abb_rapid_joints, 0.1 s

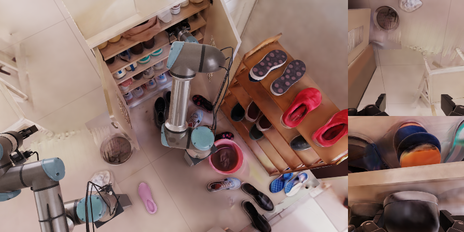R joints 50 -51 112 -207 -65 -16, 704 -580 673, 85 -16 -50, 19 98 1, 87. L joints 71 -125 111 -103 -82 -15, 379 356 986, 47 -1 -88, 2 100 0, 87. Camera -148 -45 1979, 25 -16 -95, -53 -85 0
T_ROB_R: MoveAbsJ [49.5,-51.0,111.9,-207.1,-64.6,-15.7], vmax, fine, tool0;
T_ROB_R: g_MoveTo 86.9;
T_ROB_L: MoveAbsJ [71.2,-125.3,111.4,-102.8,-81.9,-15.3], vmax, fine, tool0;
T_ROB_L: g_MoveTo 86.9;

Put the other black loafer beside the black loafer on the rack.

T_ROB_R: MoveAbsJ [49.4,-51.1,111.8,-206.8,-64.1,-16.0], vmax, fine, tool0;
T_ROB_R: g_MoveTo 46.6;
T_ROB_L: g_MoveTo 87.0;
